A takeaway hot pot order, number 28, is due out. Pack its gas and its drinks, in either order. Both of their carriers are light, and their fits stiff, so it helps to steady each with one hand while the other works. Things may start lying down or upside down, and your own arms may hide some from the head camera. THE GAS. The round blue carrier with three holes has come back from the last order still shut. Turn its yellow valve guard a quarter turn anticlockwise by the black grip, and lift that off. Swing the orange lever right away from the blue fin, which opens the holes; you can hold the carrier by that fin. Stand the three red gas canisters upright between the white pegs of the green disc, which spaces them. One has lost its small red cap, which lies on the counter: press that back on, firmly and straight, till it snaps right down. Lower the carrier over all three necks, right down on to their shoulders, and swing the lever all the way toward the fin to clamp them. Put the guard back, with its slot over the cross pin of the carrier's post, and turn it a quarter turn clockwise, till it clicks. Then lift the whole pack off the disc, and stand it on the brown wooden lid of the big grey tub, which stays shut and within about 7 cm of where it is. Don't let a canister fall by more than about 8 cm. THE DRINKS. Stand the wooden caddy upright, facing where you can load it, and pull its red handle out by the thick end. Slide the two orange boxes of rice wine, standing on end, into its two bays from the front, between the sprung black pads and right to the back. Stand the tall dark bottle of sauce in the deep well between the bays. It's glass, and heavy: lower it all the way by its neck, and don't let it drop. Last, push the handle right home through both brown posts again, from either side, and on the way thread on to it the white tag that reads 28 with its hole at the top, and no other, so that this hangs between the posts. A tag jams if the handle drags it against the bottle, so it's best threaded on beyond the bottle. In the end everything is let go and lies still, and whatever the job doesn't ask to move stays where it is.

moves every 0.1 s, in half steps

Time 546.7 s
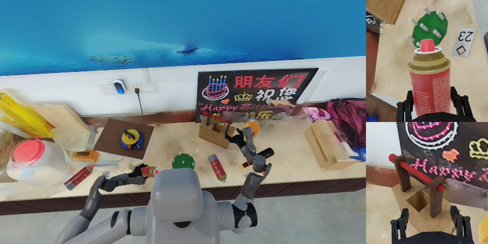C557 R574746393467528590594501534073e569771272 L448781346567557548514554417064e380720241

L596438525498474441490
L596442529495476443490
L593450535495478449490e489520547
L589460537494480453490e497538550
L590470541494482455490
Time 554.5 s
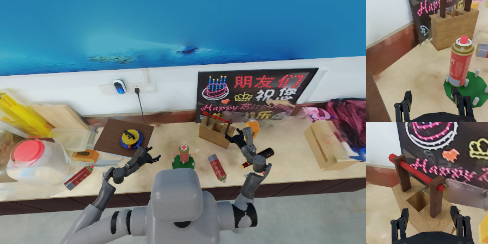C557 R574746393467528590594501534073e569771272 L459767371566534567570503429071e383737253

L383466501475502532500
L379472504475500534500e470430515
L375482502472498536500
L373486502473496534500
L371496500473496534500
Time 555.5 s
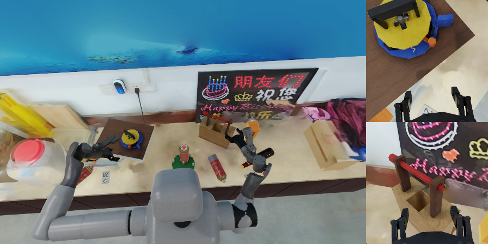C557 R574746393467528590594501534073e569771272 L394767366525591533569507428071e372704265

L383538481479494530500
L386544477479494530500
L388550475481494530500
L388552471483494529500
L392556469487494527500
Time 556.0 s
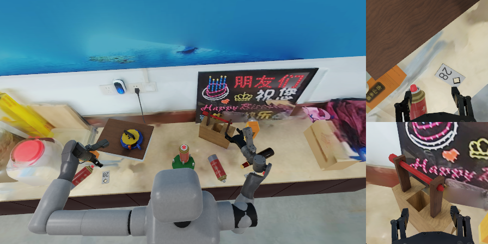C557 R574746393467528590594501534073e569771272 L367778361501598519570513430071e372698270

L393558468489492527500
L407556467492492523500
L417552470492494521500
L434542476494496518500
L446534479497496514500e499506506
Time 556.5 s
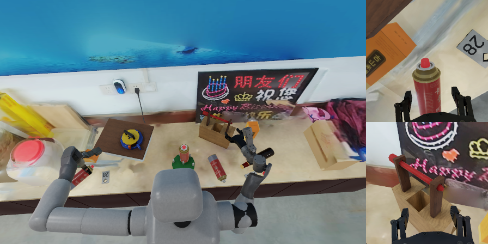C557 R574746393467528590594501534073e569771272 L344791354480597512570523433071e372697273

L465524487499498508500
L477516492499498506500
L490506497
hold
hold
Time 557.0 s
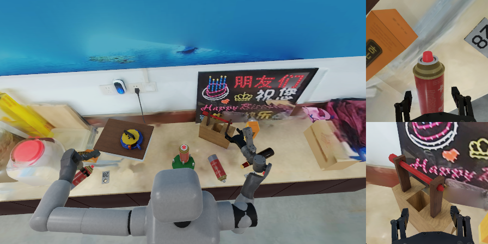C557 R574746393467528590594501534073e569771272 L339794351476596511571525434071e372698274

hold
L496508502
L494518501
L490530501
L488538501
L486540501
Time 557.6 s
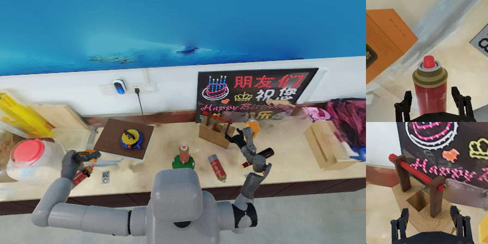C557 R574746393467528590594501534073e569771272 L338800352476596512571526434071e373697277

L486538501
L490528501
L492520499
L496510502
L498504502
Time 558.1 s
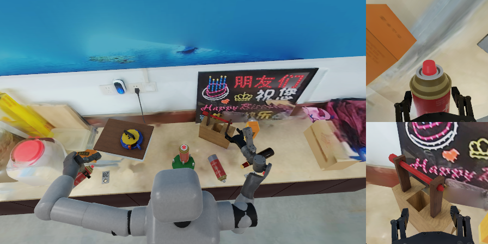C557 R574746393467528590594501534073e569771272 L336806352475596511570525434071e374697283

hold
hold
hold
hold
L500498500500500500460
L500498500500500500460
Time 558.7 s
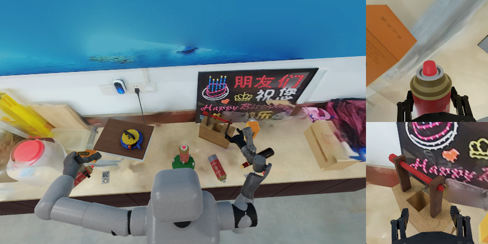C557 R574746393467528590594501534073e569771272 L336806352475596511570526434064e374697283

L500500500500500500460
L500500500500500500460
L500500500500500500460
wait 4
L500486500
L500474500
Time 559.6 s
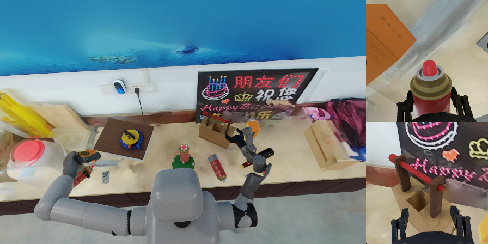C557 R574746393467528590594501534073e569771272 L336806352475596511570525433064e374697283

L512462503502500496490
L524458504505500492490
L553458509511502485490
L577458511514504479490
L603452512517506471490
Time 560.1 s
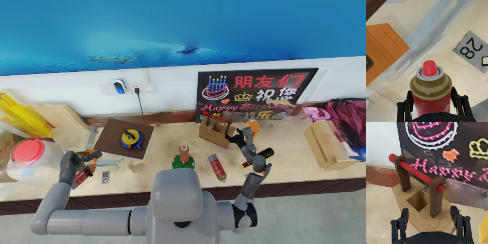C557 R574746393467528590594501534073e569771272 L348796352487598516572520433064e372701269

L615444513521506468490
L623442512522506464490
L622440510520508464490
L618442505519510466490
L618444501519510466490
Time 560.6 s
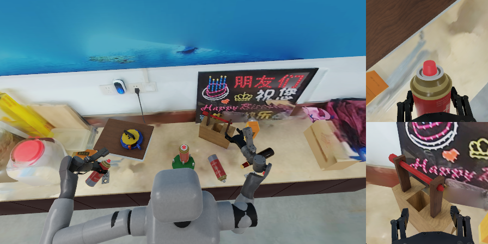C557 R574746393467528590594501534073e569771272 L378783352519593531571508430064e375716253

L621448498517510466490e512518463
L621450498515510465490e509508469
L619460493513512467490
L621464494515512467490
L625466500517510468490
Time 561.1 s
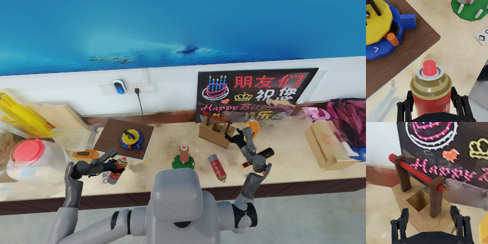C557 R574746393467528590594501534073e569771272 L409772351550577539566496425064e378722246

L626468502517510468490
L628474504517510468490e509518489
L630478507519510468490e507514495
L628488504517510471490
L630488509519510470490
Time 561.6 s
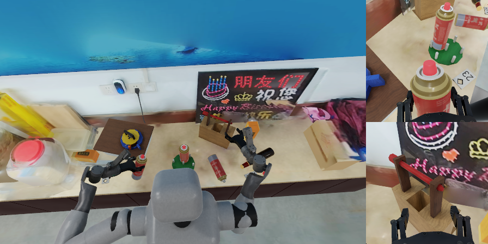C557 R574746393467528590594501534073e569771272 L441767354571553546558492419064e381728245

L631488515521510470490
L631490517521510472490
L633492519523510474490
L632494523523508474490
L620494524520508476490
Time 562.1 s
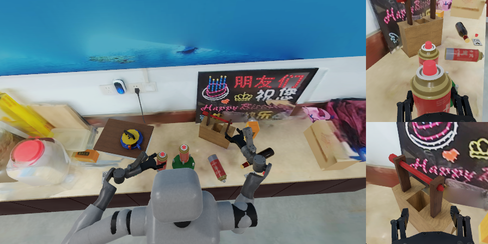C557 R574746393467528590594501534073e569771272 L470767359583529548552495414064e383738253

L608492525520508478490
L586492522518506482490
L573492519514504483490
L549492515509502489490
L533492507507502493490
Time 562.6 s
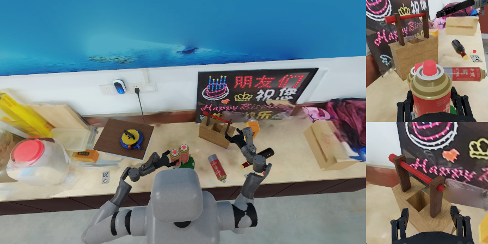C557 R574746393467528590594501534073e569771272 L491767364588511547547500412064e395755260

L516492506504500496490
L506492503
L502492502
L502492500
L502492500
L502492500
L502492500
L502492500
L504492500
L504494500
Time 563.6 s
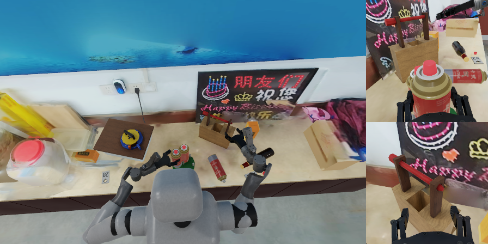C557 R574746393467528590594501534073e569771272 L492767364588510547548500412064e396756261

L502496500
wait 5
L502500500
L502506500
L502514500
L502520502
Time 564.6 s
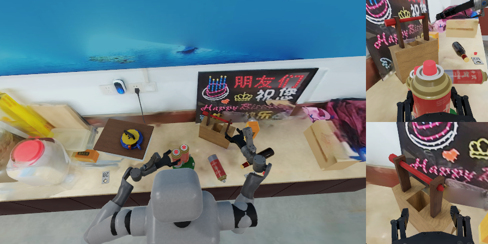C557 R574746393467528590594501534073e569771272 L492768364588509547547500412064e397756261

L500524500
L500526500
L500536500
L500544498
L498542498
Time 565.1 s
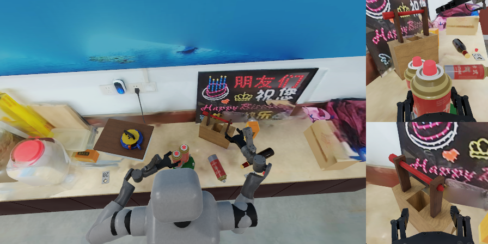C557 R574746393467528590594501534073e569771272 L492774365588508547547501412064e398758261

L498538498
L500528498
L500522498
L500512498
L500508498
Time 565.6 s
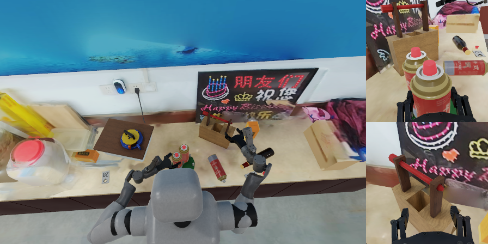C557 R574746393467528590594501534073e569771272 L492779364588509547548500412064e400759261

L500506498
L500506498
L500506498
L500504498
L500504498
L500504498
L500504500
L500504500
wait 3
L498502500500500502514
L498502500500500502509
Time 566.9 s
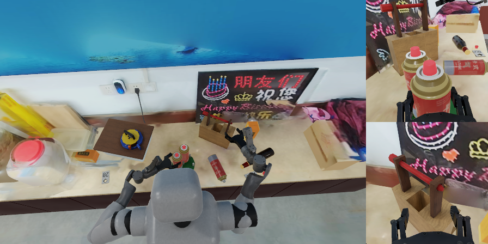C557 R574746393467528590594501534073e569771272 L493779364588509547547500412067e400759261

L498502500500500502508
hold
hold
hold
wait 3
R509504495501500492500 L489498493
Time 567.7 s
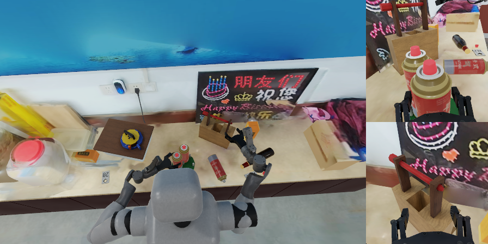C557 R574746393467528590594501534073e569771272 L492779364588510547547501412071e400759261

R519508492502500484500 L477498488
R536518481503500466500 L464498478
R549524473504498454500 L457498472
R551528471503492444500 L464500476
R549530471504488440500 L475502484
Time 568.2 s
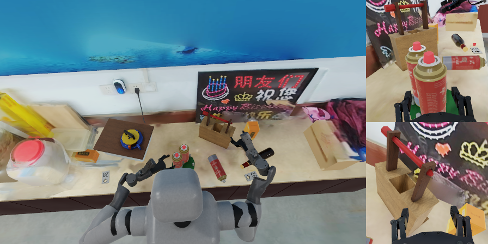C557 R584750389476534591586464537073e579768263 L483778360587510547548501412071e394753256

R537528475504482440500 L489500491
R528528479504480440500 L496500496
R518524484504476442500
R509524487503472444500
R501522490503468446500
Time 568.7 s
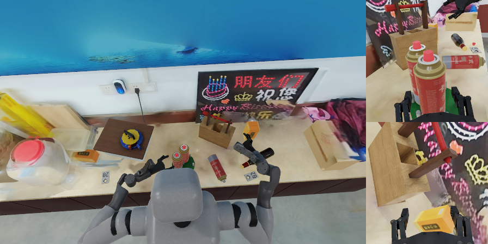C557 R589755384476542588545425548073e592760254 L482778359588510547548501412071e394752255

R495522491503466448500
R487520493505464448500
R481520492505462450500
R473522491505460452500
R471524491505460452500
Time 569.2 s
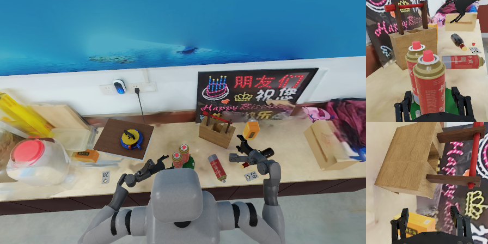C557 R584759383468550581489414549073e604751254 L482778359588510547547501412071e394752255

R467526489505460452500
R465526489505458452500
R459528484502456454500
R460530480502456456500
R458536474502454456500
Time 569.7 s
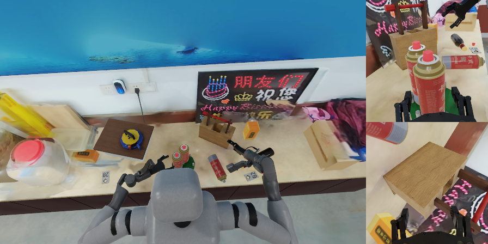C557 R576766380463560571442426533073e612744256 L482778359588510547547501412071e394752255

R457540470502454456500
R458546460500452458500
R458550452500450460500
R465558442496450461500
R466566432494450463500
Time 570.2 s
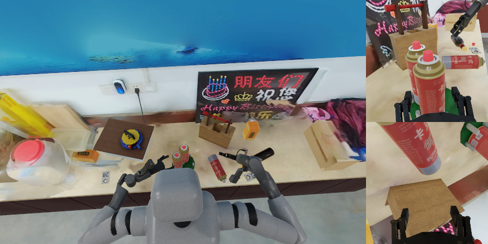C557 R566778369462575555411455499073e618736259 L482778359588510547547501412071e394752255

R475568429491452469500e535438509
R479568426486456477500e541424516
R492560435488466481500
R495550445489474487500
R496532463493484491500e518454518
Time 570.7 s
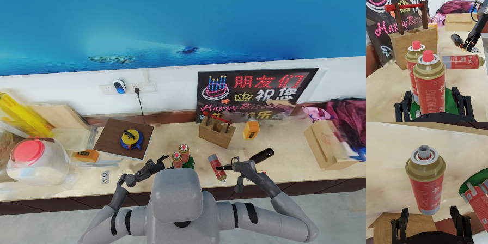C557 R562793353463586535409473469073e624723262 L482778359588510547547501412071e394752255

R498522476495490493500e518452520
R500512484496494496500
R501506492
hold
hold
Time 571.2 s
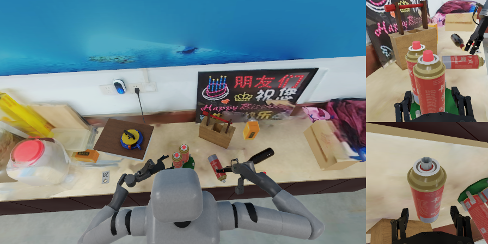C557 R562795351464588532409475466073e626718264 L482778359588510547547501412071e394752255

hold
R498508504
R495518506
R493530509
R491536513498500500500e504494539
R490536515e497514530
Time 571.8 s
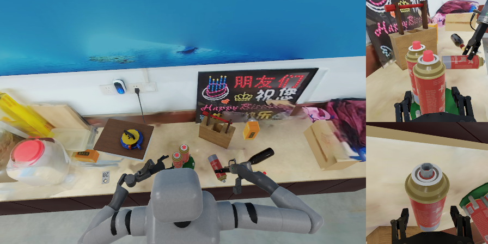C557 R560801353464588531409474466073e627718270 L482778359588510547547501412071e394752255

R489532515
R489524513
R491516509
R497508506
R500504502
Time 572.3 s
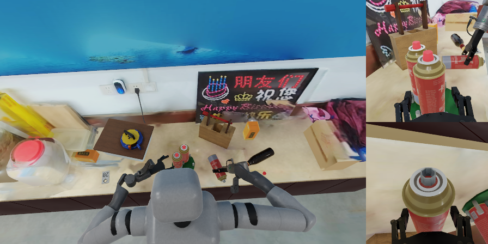C557 R558806355464588531409474466073e625724272 L482778359588510547547501412071e394752255

hold
hold
hold
R500500502500500500460
R500500500500500500460
R500500500500500500460
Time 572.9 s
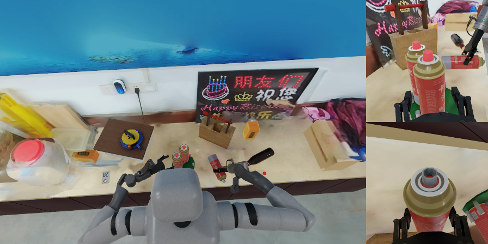C557 R558806355464588531409474466064e625724272 L482778359588510547547501412071e394752255

R500500500500500500460
R500500500500500500460
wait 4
R500488500
R500474500
R496464500498504504490
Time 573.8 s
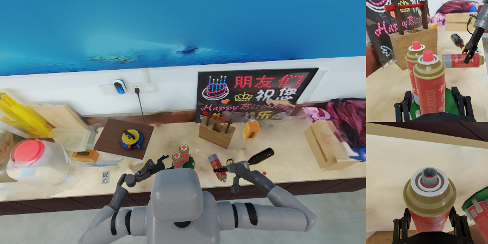C557 R558804354464588531409474467064e626723272 L482778359588510547547501412071e394752255

R492462497495510508490
R482468494491526513490
R475474490484536521490
R465474485479542528490
R467470487477548530490
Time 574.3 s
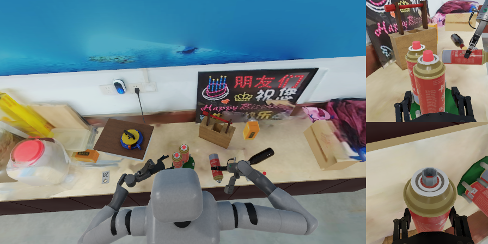C557 R553796352457585530411455501064e625724268 L482778359588510547547501412071e394752255

R465466487475548532490
R465464489473548534490
R465462493470546535490
R465460493470544535490
R462458498470542535490
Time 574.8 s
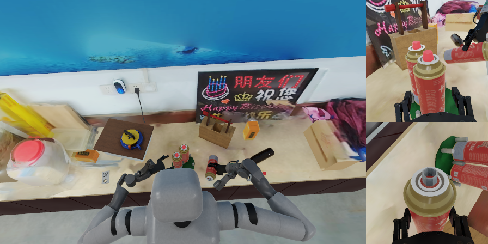C557 R544788349444578528439438550064e623728263 L482778359588510547547501412071e394752255

R460456500468540537490
R457454506466538539490
R455454510466536539490
R452460513464534539490
R448462517462534539490
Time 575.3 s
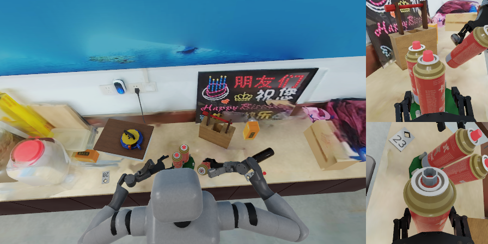C557 R532778350428565526484449584064e619735263 L482778359588510547547501412071e394752255

R442468522460532538490
R433474526460530538490e458566522
R427484531460528538490e447574529
R420488534460526538490
R431498531467520531490
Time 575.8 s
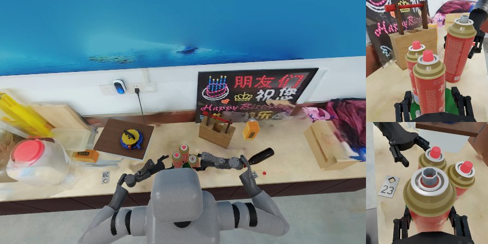C557 R515775357416549525521485597064e608750269 L482778359588510547547501412071e394752255

R437502526473514526490
R456502518482510518490
R471498513489506511490
R485498507495502506490
R494494503
